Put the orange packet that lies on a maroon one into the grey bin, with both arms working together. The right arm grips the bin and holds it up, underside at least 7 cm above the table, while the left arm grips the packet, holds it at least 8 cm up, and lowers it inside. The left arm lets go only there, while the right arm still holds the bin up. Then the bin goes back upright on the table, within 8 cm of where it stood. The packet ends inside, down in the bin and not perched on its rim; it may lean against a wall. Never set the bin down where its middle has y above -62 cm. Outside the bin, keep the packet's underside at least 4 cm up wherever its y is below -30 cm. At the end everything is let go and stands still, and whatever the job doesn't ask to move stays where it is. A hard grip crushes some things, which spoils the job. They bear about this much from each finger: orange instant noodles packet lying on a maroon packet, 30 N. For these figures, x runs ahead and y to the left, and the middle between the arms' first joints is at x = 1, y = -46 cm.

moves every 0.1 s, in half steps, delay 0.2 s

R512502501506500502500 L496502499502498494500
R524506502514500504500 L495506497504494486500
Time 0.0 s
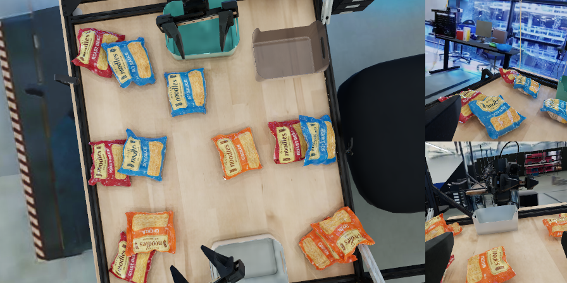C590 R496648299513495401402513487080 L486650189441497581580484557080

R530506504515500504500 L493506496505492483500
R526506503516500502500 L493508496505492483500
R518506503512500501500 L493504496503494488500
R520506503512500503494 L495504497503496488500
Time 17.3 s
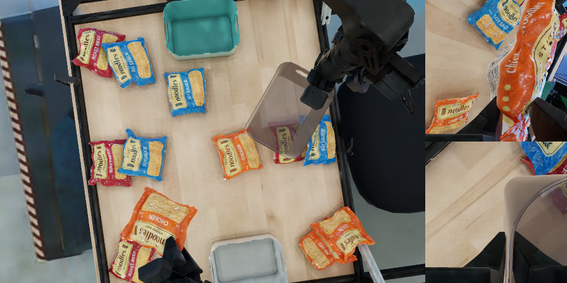C590 R560662286493599491450489414002 L481638203476572566453432557019

R472498487501482502500 L514496510502512492500
R478500488501486502500 L511498507500508494500
R480502491499488502500 L511498507500508494500
R476500490500486500500 L511498507500510494500
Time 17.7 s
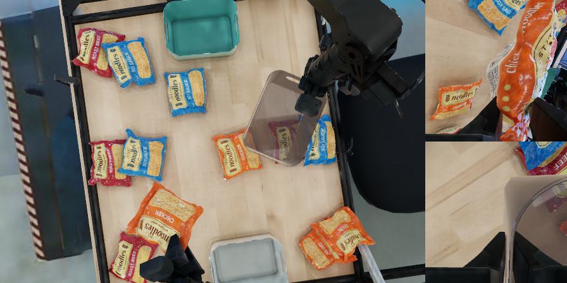C590 R555662283492599492461489408002 L484637204485572568454434560019

R472502487500484500500 L511498507502512492500
R472500487498484499500 L513498507502512492500
R474500489498486499500 L514500508500510492500
R474500489500486500500 L514500508500510494500
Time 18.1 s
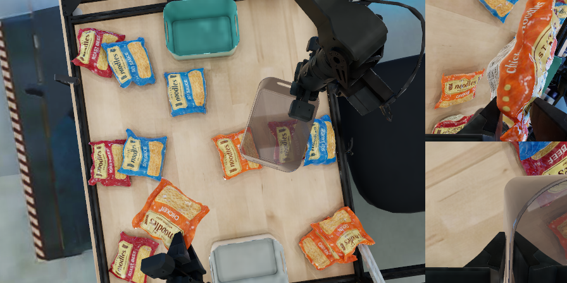C590 R550662281493599491471489405002 L486637206493572569455436562019

R472500487500486500500 L513500507500510492500
R472502489500484500500 L513500507502510492500
R472502489498484499500 L513498507502510492500
R472502489498484499500 L513500507500510494500
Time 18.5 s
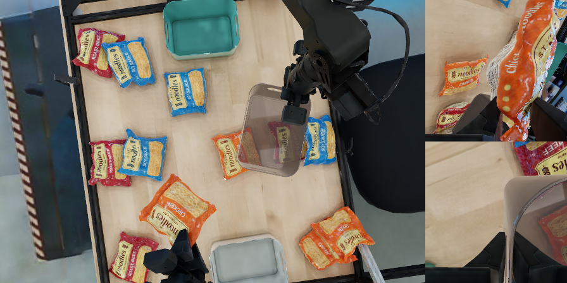C590 R544662279494599490480489403002 L489636207502571570456437565019

R482500491498490499500 L509500504499508496500
R483500494500490500500 L509500504501506496500
R478500490500488500500 L511500507502508494500
R472500489498484499500 L513500507502510492500
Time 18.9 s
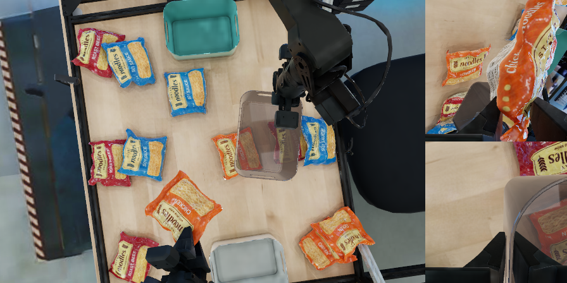C590 R539662277495599489489489401002 L491636208508571570458439567019

R472502489498484499500 L513498507500510492500
R474502489500486500500 L513500507500510494500
R484502492500490500500 L509498506501508496500
R482500491500490500500 L509500506502508494500
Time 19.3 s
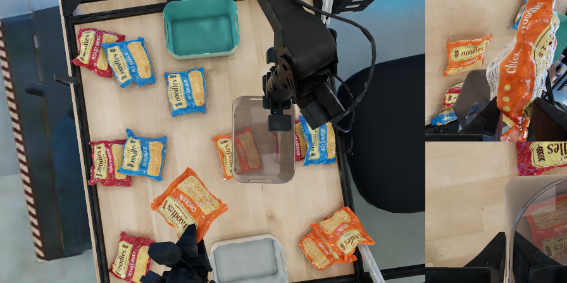C590 R534663275496599489499489401002 L493636210516570570459440569019

R478500490498488499500 L511500505500508494500
R472500489498484499500 L513498505502510494500
R474500489498484499500 L513498507502510494500
R472502489500486500500 L514500508500510492500
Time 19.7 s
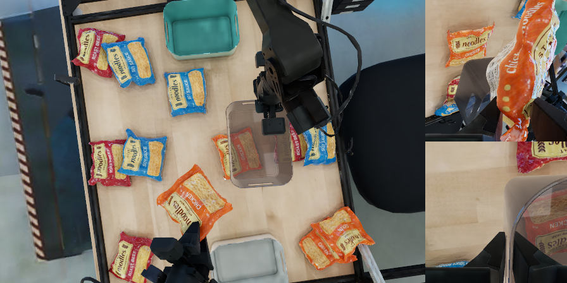C590 R530663273498599488507489401002 L495635211522568569461441571019

R481500493500490500500 L509500506500508494500
R483502494500490500500 L509500504502508494500
R480500491498488499500 L511498505502508494500
R474502489498486499500 L511498507500508494500
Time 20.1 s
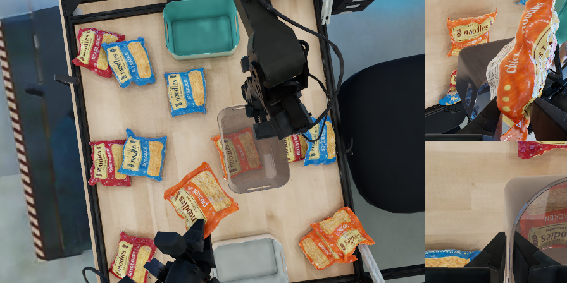C590 R525663272499599488516489402002 L497635212530567568463442573019

R478502490500488500500 L511500507500508494500
R480500491500490500500 L509500504502508494500
R481500493500490500500 L509500504501508496500
R485500494498492499500 L507498504501506496500
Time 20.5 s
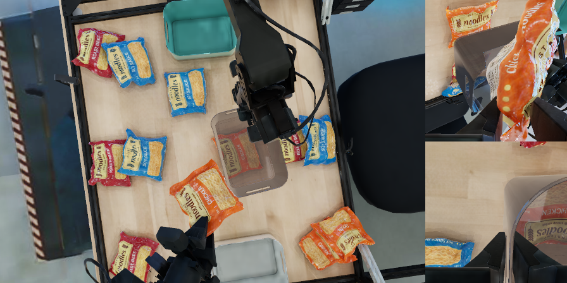C590 R520663270500599488524488404002 L499635213536565567464443574019

R487502495498492499500 L507500504
R489500493498492499500 L505500503501504496500
R489500495500494500500 L505502503499504496500
R489500495500494500500 L505500503499504496500
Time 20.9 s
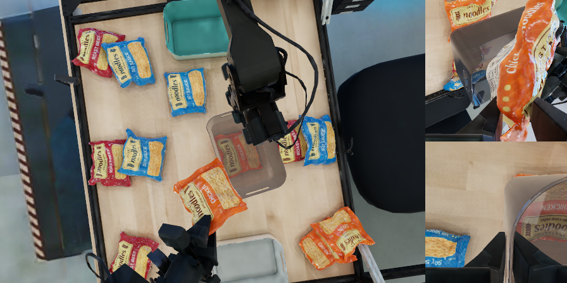C590 R517663269501599487529488405002 L501634214540564566466443575019

R489502495500494500500 L505500503501504498500
R491500496 L505502503501504498500
R493502496501494498500 L506500502501504498500
R493500496501494498500 L504500501499504496500
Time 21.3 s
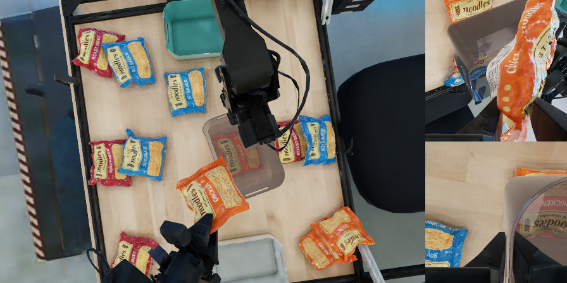C590 R515663268501599487533488407002 L502634215542563565467444576019

R491502496500494500500 L503498503
R491500496 L503500503501504498500
R491502496500496500500 L505500503501504498500
R491502496500494500500 L505500503
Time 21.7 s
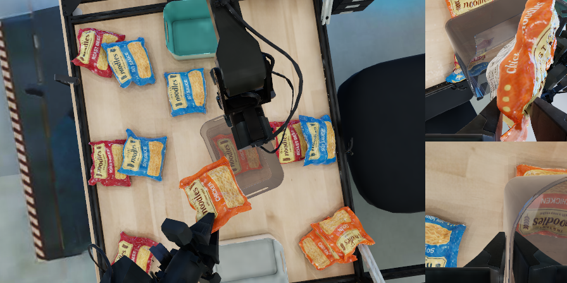C590 R513663267503599488536488408002 L503634215545562564467444576019

R491500496500494500500 L505500503501504496500
R493500496500494500500 L504502501
R495500497 L502500501
R497502497
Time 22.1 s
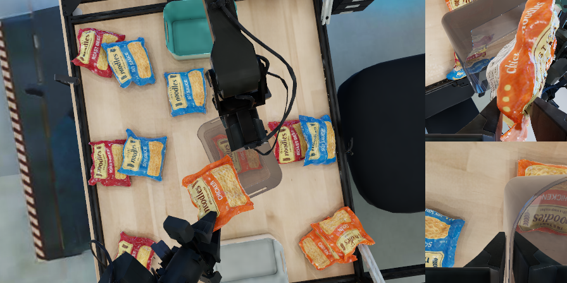C590 R511663267503599488539488409002 L504634216547561564468444577019

hold
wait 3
L510502509498502499500
L519504515
L525502517499500498500
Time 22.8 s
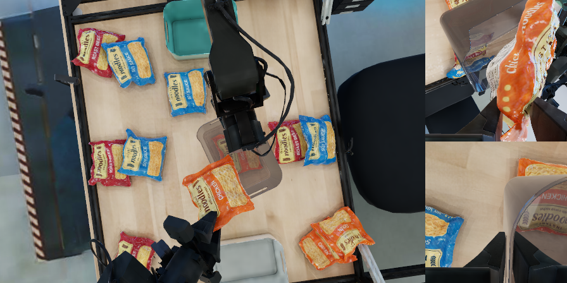C590 R511663266503599488541488410002 L504634216548561563469444577019

L525502517
L525502517498500499500
L524502519
L524502519496500499500
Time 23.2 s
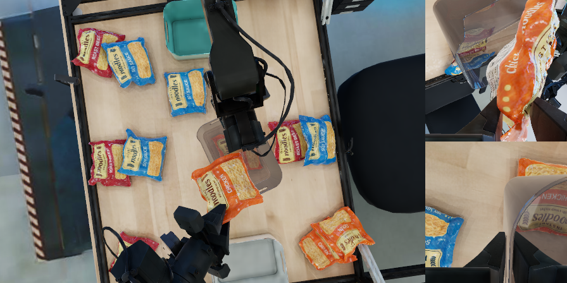C590 R511664266503599488541488409002 L509635219549561562468446578019

L515500512
L513504514
L511508519496500499500
L517512523494500498500
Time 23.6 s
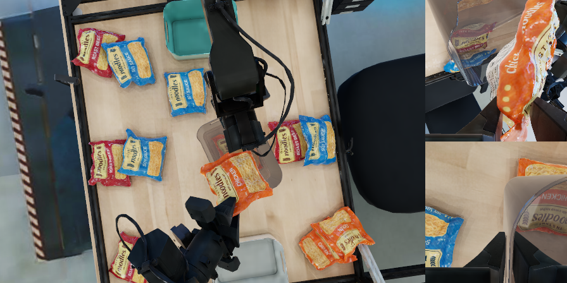C590 R511664266503599488541488410002 L513635222550562561468448579019

L517510521495500497500
L517510523495500497500
L517510523
L509506515
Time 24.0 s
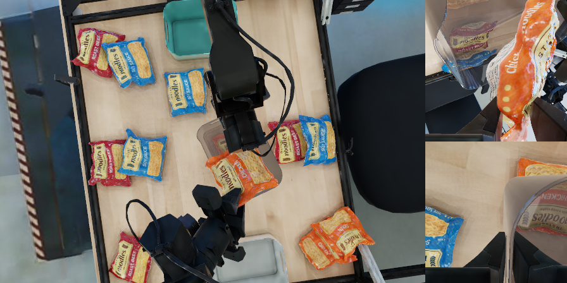C590 R511664266503599488541488410002 L516637226551564558468451581019

L501510513494500498500
L496518515489500495500
L494520521487500495500
L494520521489500495500
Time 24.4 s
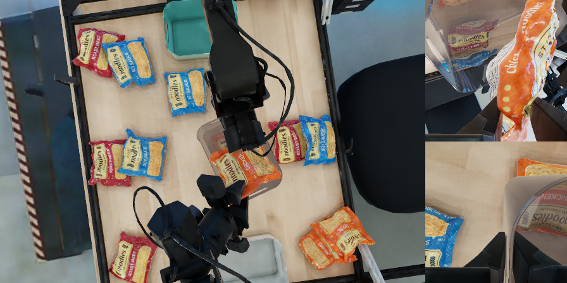C590 R511664266503599488541488410002 L518640230551565556467455583019

L495518519489500495500
L495516513491500496500
L495514511495500497500
L495516513494500498500
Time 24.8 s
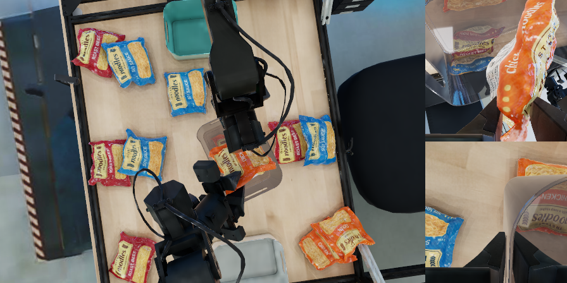C590 R511664266503599488541488410002 L516644233554568550466463586019

L495516513494500498500
L497514512495500497500
L496514509
L496512509496500499500
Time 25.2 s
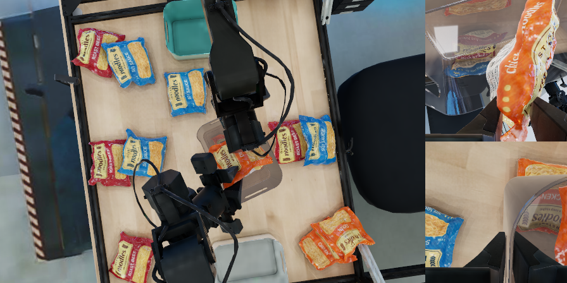C590 R511664266503599488541488410002 L515647236555569547465467588019

L496510507
L498506508498500499500
L498508506
L498508506
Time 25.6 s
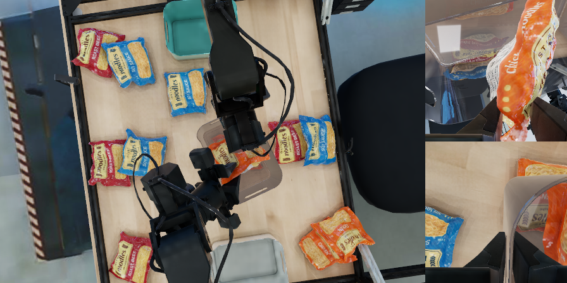C590 R511664266503599488541488410002 L515650237556569546464470589019

L499508504499500498500
L499510504
L497510503
L497508503
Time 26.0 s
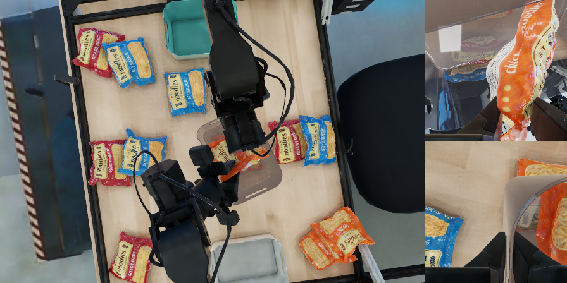C590 R511664266503599488541488410002 L514651238556569545464471589019

L499510504
L499510504
L499508504
L497508505
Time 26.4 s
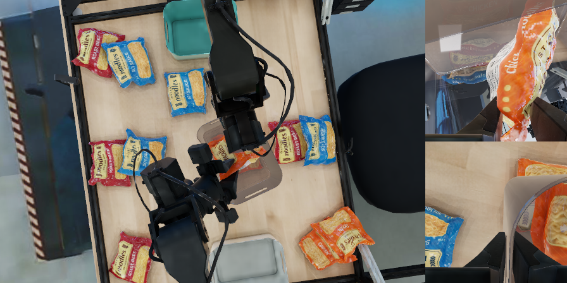C590 R511664266503599488541488410002 L514653239556569545464471589019

L499510504
L499506502
hold
hold
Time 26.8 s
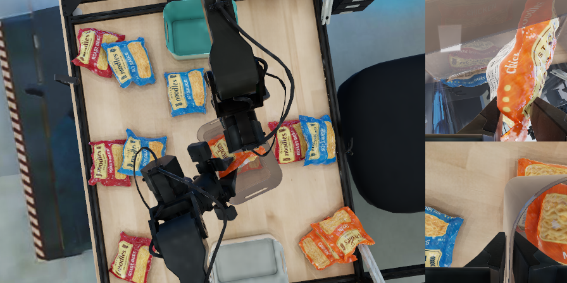C590 R511664266503599488541488410002 L514655240556569545464471589019

hold
hold
L500498500498500499520
L500500500498500499520
L500500500500500500513
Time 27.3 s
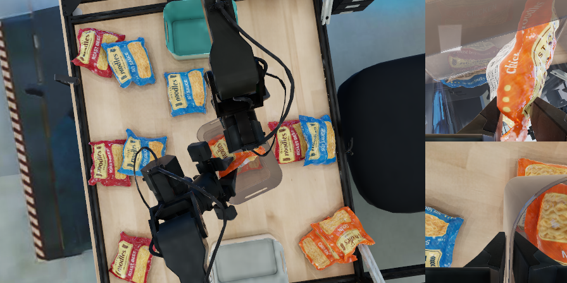C590 R511664266503599488541488410002 L514655240556569545464472589022

hold
hold
hold
hold
